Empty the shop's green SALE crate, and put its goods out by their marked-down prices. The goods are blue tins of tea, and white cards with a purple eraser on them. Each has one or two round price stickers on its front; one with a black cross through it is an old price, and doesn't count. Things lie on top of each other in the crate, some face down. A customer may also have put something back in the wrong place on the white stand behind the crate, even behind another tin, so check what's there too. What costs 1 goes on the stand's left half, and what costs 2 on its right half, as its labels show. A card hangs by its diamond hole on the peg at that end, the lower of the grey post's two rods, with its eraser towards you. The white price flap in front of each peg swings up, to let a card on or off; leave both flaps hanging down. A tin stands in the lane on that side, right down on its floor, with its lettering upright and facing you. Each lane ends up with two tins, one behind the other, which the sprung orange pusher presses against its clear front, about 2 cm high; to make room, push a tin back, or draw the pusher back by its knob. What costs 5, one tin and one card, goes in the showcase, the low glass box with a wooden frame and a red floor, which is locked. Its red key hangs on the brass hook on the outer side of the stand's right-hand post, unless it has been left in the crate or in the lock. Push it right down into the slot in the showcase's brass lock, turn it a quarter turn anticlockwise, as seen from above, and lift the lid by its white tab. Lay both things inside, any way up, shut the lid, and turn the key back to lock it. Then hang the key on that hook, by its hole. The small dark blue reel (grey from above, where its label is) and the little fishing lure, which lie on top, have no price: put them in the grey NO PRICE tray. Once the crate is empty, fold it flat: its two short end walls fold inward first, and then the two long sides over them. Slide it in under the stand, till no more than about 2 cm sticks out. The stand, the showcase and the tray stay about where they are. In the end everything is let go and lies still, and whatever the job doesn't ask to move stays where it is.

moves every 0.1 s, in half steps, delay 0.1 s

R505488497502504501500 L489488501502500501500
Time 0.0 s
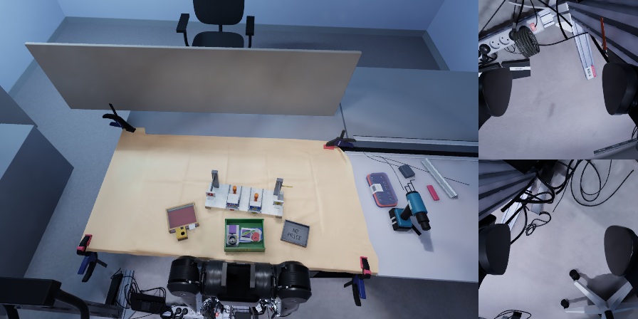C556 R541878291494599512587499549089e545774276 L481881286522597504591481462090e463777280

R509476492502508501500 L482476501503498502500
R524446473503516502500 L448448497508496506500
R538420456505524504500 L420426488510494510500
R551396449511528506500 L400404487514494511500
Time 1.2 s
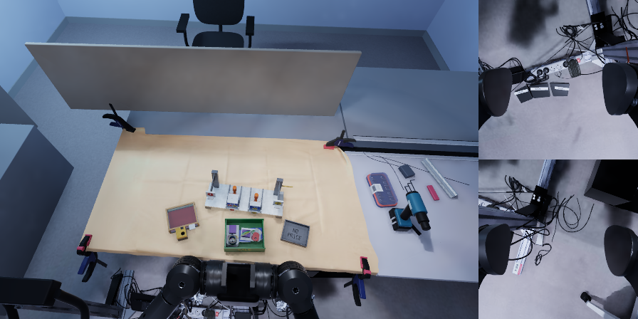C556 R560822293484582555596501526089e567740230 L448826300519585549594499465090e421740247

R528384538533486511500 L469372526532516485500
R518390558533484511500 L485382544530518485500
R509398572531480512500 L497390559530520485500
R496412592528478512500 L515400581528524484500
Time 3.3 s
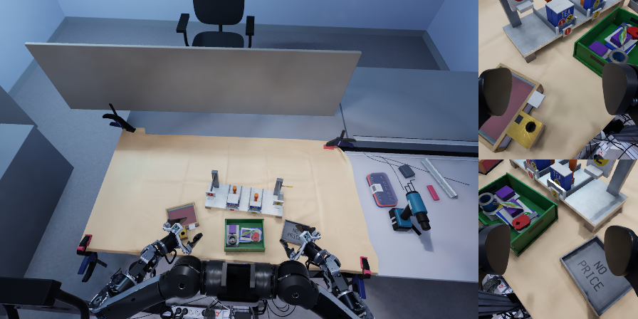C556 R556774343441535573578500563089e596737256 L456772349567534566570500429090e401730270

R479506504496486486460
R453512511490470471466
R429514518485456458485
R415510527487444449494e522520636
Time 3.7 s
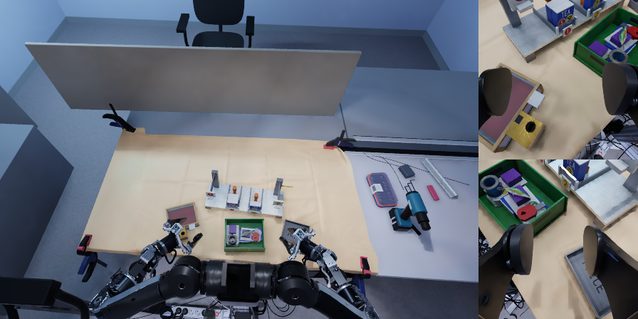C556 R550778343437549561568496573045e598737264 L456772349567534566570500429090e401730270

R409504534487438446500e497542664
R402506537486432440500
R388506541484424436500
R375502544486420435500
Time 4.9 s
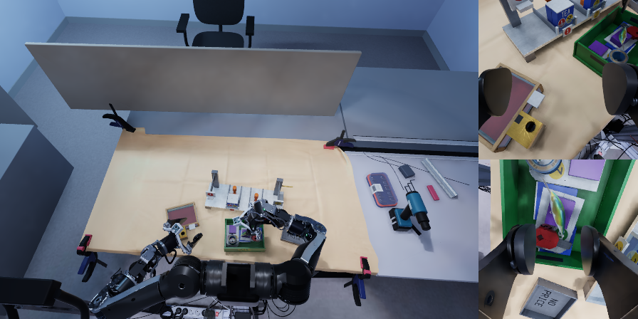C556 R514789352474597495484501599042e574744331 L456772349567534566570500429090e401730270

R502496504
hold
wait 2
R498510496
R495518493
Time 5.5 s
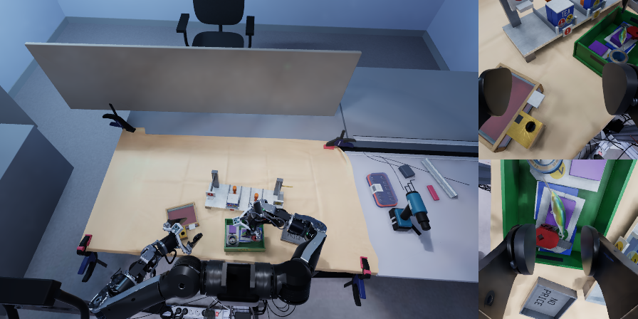C556 R514788353475597496484500599042e574743332 L456772349567534566570500429090e401730270

R492536491e496502502
R489550488494500501500e491510498
R495548493
R491540498
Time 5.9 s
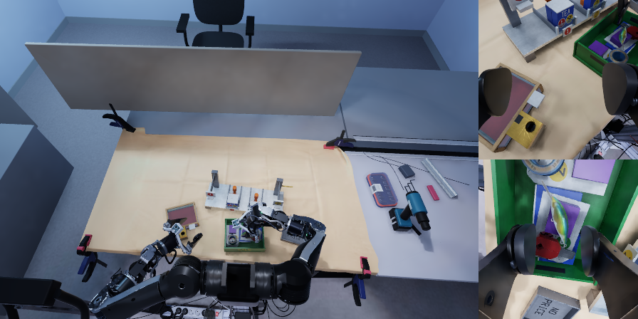C556 R514795352475597496485500599042e574744331 L456772349567534566570500429090e401730270

R491530493500498500500
R495518493
R495510493
R497506495
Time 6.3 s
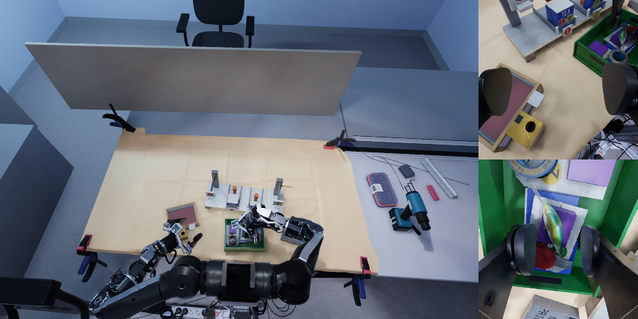C556 R513799353475597497485499599042e572746330 L456772349567534566570500429090e401730270

R495504493
R495504493
R495504493
R496504492
R498502493
R500502497
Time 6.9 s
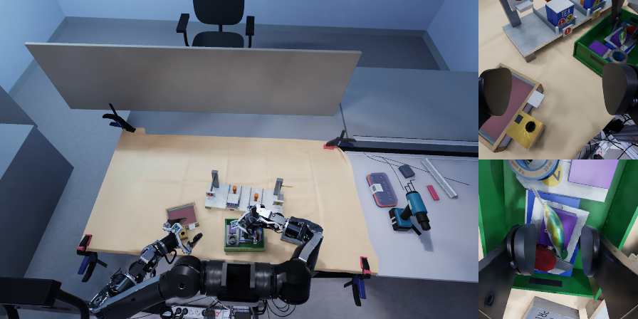C556 R513799353475597497485499599042e572746330 L456772349567534566570500429090e401730270

hold
hold
hold
R500500500500500500466
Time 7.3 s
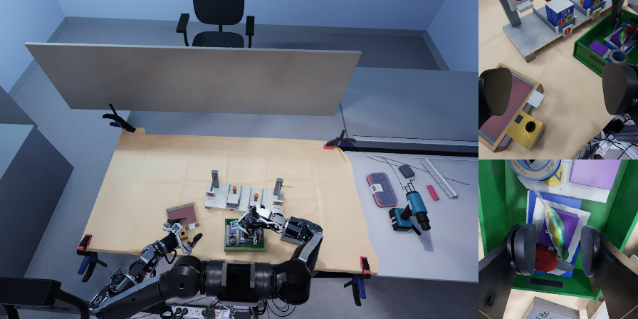C556 R513799352475597497485500599042e572747330 L456772349567534566570500429090e401730270

R500500500500500500466
R500500500500500500480
R500500500500500500494
R500500500500500500495
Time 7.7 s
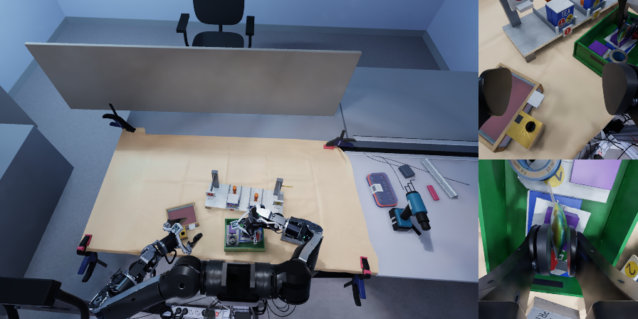C556 R513799352475597496485500599013e572747330 L456772349567534566570500429090e401730270

R500500500500500500495
R500486500
R500470500
R514456498500508500490
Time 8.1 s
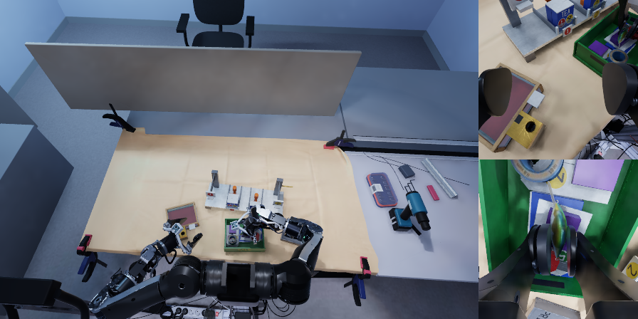C556 R512799351474596495484501599013e573746330 L456772349567534566570500429090e401730270

R533448501503516500490
R569464494504528498490
R594482488504540498490
R626496480500552497490
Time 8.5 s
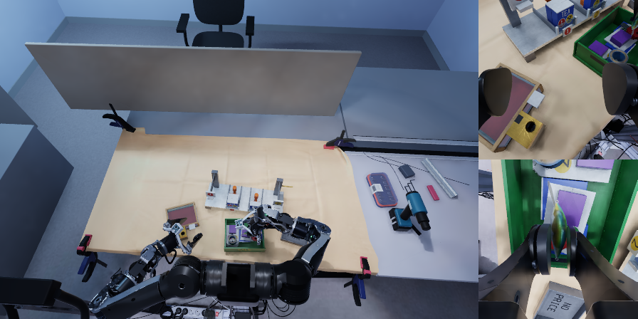C556 R519791349473596499497500600013e580742327 L456772349567534566570500429090e401730270

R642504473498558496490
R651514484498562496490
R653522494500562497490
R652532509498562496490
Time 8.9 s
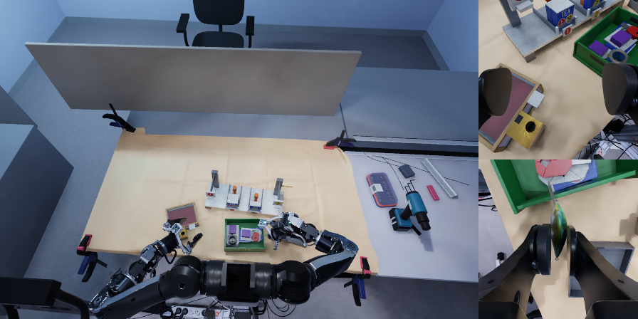C556 R543792345474596509534501594013e597736310 L456772349567534566570500429090e401730270

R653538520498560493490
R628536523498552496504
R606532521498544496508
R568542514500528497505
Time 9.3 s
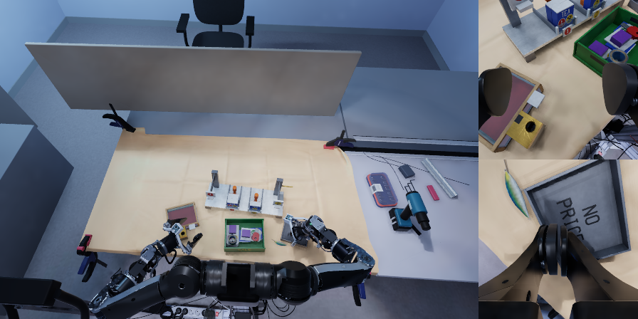C556 R569799349480597517565500576004e604730299 L456772349567534566570500429090e401730270

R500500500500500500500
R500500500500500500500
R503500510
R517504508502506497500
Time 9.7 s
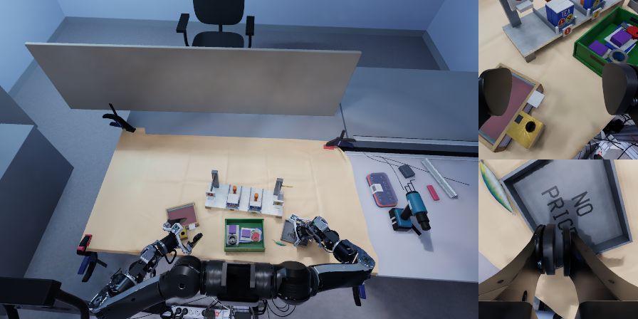C556 R573802349481597517570501572006e604730298 L456772349567534566570500429090e401730270

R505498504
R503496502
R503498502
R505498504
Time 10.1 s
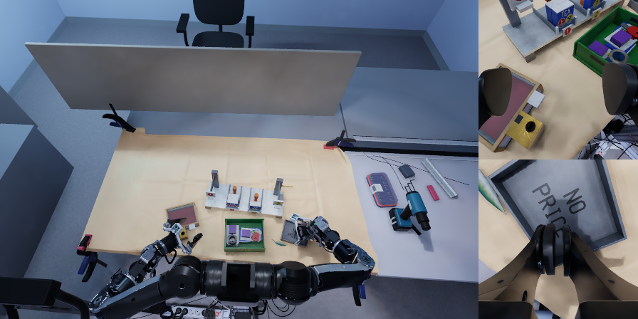C556 R574802350482597518571500571006e604730298 L456772349567534566570500429090e401730270

R491496498500496497524
R479494494497490495524
R447486486493478489514
R421480483491468485500
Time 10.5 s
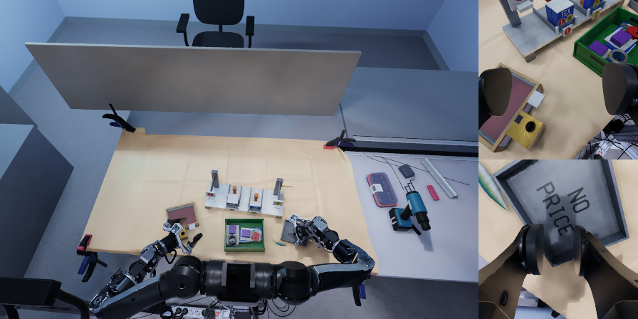C556 R572802349485598516568499573028e603731299 L456772349567534566570500429090e401730270

R395476480488458486500
R393476481490456484500
R409482489493466489500
R430490495495474493500
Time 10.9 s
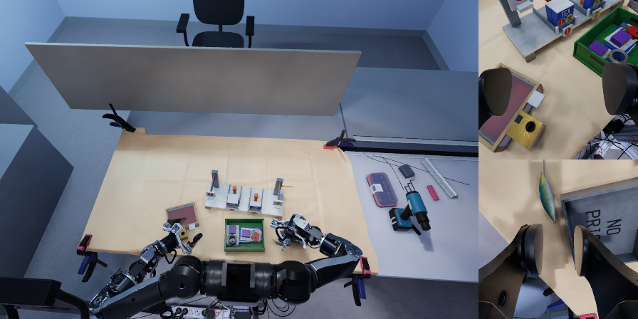C556 R555798343494600504548499588029e597737308 L456772349567534566570500429090e401730270

R462506500498486496500
R479516504
R492512501
R497506500
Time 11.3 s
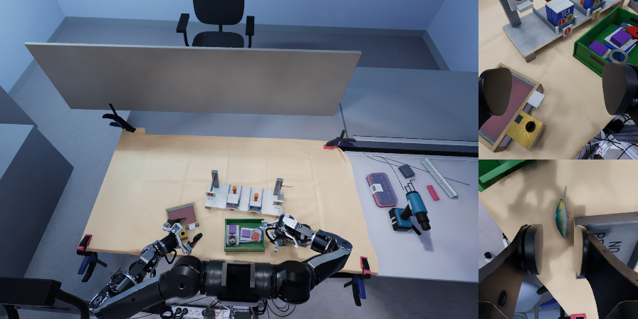C556 R549799343497600502540499592029e593740314 L456772349567534566570500429090e401730270

hold
hold
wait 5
R491512495499498502500
R482526491496498502500
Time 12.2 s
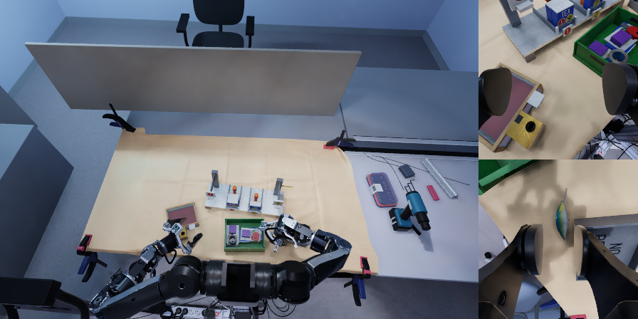C556 R548800343497600502540499592029e592741314 L456772349567534566570500429090e401730270

R482544491
R485554496
R495546496
R501532496
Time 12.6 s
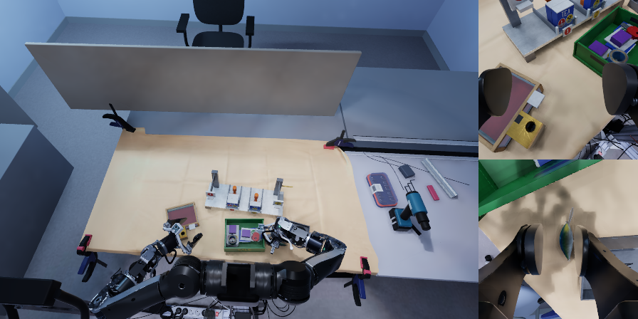C556 R546808343497600501540500592029e589745314 L456772349567534566570500429090e401730270

R511514493
R517504488501500498500e509506476
R521500486e512504472
R524502483
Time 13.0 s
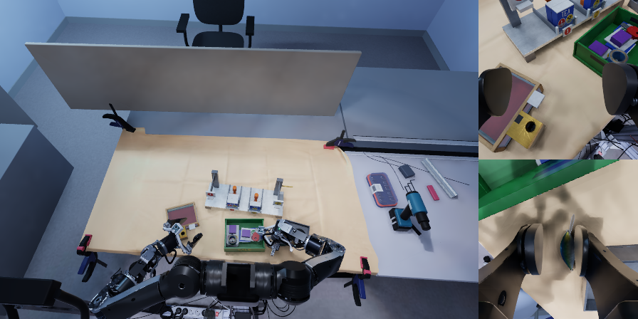C556 R547811342496600502539500592029e589746312 L456772349567534566570500429090e401730270

R523500487
R520500491
R513500493
R508500496
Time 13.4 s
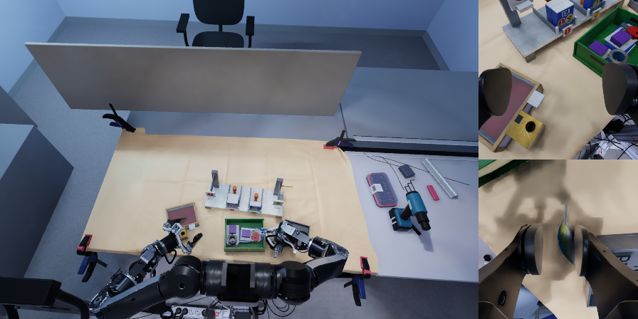C556 R550811340497600501540500592029e591746309 L456772349567534566570500429090e401730270

R507500498
R505500497
R504500498
R504500498
R504500498
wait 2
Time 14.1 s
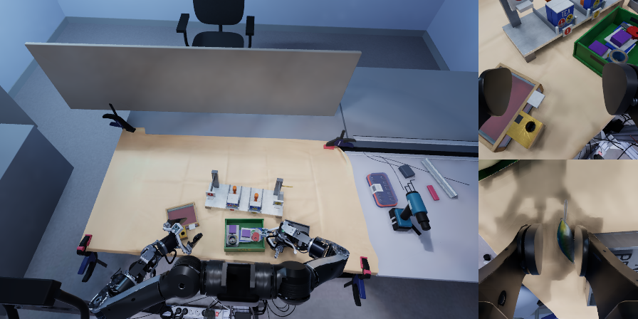C556 R550811340497600501539500592029e591746309 L456772349567534566570500429090e401730270

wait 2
R504500498
R508500499
R511500499
R511500499
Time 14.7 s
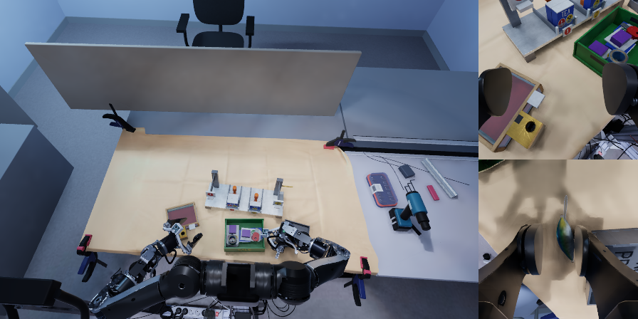C556 R551811339497600501539500592029e592745308 L456772349567534566570500429090e401730270

R507500501
R503500500
hold
hold
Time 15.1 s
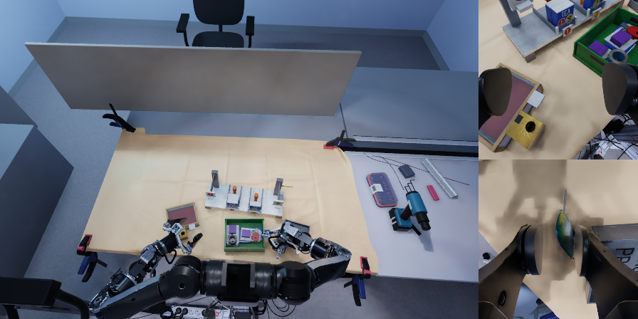C556 R552811339497600501539501592029e593745308 L456772349567534566570500429090e401730270

R502500501502500501478
R502500501502500501478
R500500500500500500489
R500500500500500500493
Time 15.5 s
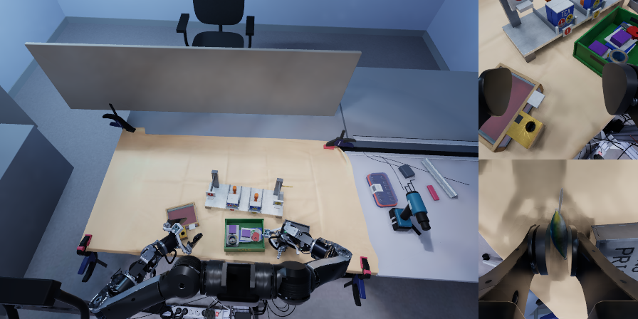C556 R553811339497600501539500592015e593745307 L456772349567534566570500429090e401730270

R497498500500500500493
R499498502500500500493
R499486502
R500472503
R505448507502504501490
R513428516503508500490
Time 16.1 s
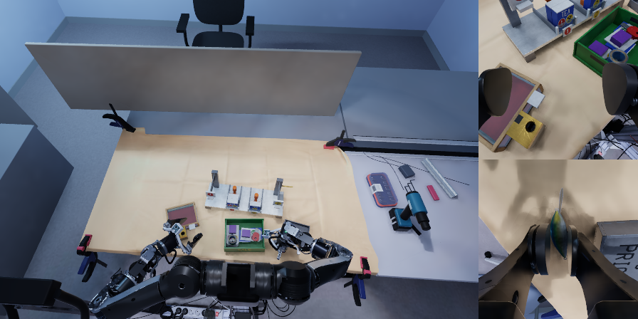C556 R552809338496600499539502592015e594743307 L456772349567534566570500429090e401730270

R538428530504526498490
R556438542504544498490
R581464552504560495490
R595486560504570495490e522458495
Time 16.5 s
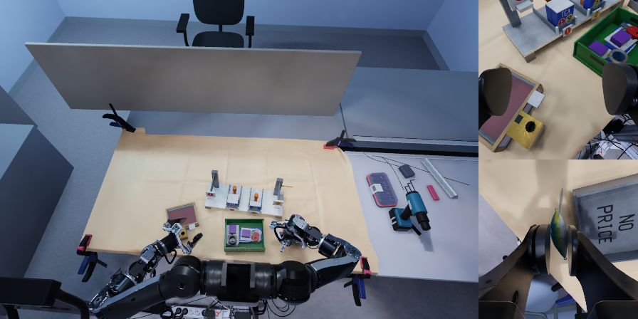C556 R559797342495600500558503582015e598737307 L456772349567534566570500429090e401730270

R588514553502564497490e513474500
R576530545502554497490
R546550526498534499490
R523560513500518500490
